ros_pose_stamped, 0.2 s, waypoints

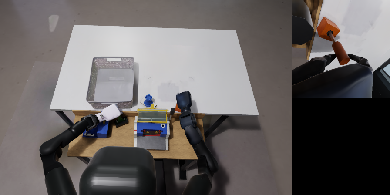R 569 -274 132, 48 -19 -86, 84 40 37, 25, tips -17 96 166, -19 139 179, -22 93 113, -40 97 114, -58 100 109. L 503 109 18, 35 -17 -92, 37 -88 30, 22, tips -11 110 156, -12 158 163, 3 107 105, 22 112 108, 41 115 108. Camera 29 -47 1141, 48 -1 -88, 2 -100 2
right_pose: {position: {x: 0.5693, y: -0.2743, z: 0.1322}, orientation: {x: 0.545, y: 0.796, z: 0.058, w: 0.259}}
right_gripper: {position: 0.0247}
right_thumb: {thumb_x: -0.0171, thumb_y: 0.0960, thumb_z: 0.1659}
right_index: {index_x: -0.0185, index_y: 0.1392, index_z: 0.1786}
right_middle: {middle_x: -0.0218, middle_y: 0.0929, middle_z: 0.1133}
right_ring: {ring_x: -0.0402, ring_y: 0.0972, ring_z: 0.1137}
right_little: {little_x: -0.0579, little_y: 0.0996, little_z: 0.1087}
left_pose: {position: {x: 0.5034, y: 0.1089, z: 0.0183}, orientation: {x: 0.956, y: 0.216, z: 0.158, w: 0.122}}
left_gripper: {position: 0.0221}
left_thumb: {thumb_x: -0.0114, thumb_y: 0.1098, thumb_z: 0.1556}
left_index: {index_x: -0.0116, index_y: 0.1577, index_z: 0.1635}
left_middle: {middle_x: 0.0027, middle_y: 0.1071, middle_z: 0.1051}
left_ring: {ring_x: 0.0224, ring_y: 0.1120, ring_z: 0.1076}
left_little: {little_x: 0.0407, little_y: 0.1147, little_z: 0.1085}

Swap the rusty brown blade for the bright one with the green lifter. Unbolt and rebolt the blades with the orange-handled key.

right_pose: {position: {x: 0.5694, y: -0.2746, z: 0.1400}, orientation: {x: 0.546, y: 0.795, z: 0.059, w: 0.259}}
right_gripper: {position: 0.0000}
right_thumb: {thumb_x: -0.0172, thumb_y: 0.0959, thumb_z: 0.1659}
left_pose: {position: {x: 0.5026, y: 0.1088, z: 0.0211}, orientation: {x: 0.956, y: 0.216, z: 0.158, w: 0.122}}
left_gripper: {position: 0.0000}
